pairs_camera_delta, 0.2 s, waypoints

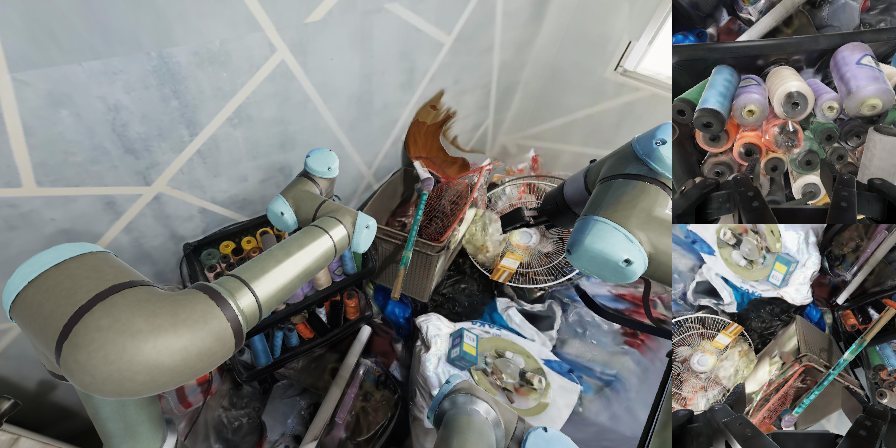R 386 7 670, -3 29 96, -100 8 -5, 88. L -67 32 967, -12 54 84, -92 26 -30, 59. Camera 905, -3 -69 -72

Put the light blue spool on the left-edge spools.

L: position x=+91 y=+19 z=+7 rotation rx=+14.7 ry=-4.0 rz=+0.9 grip=+1
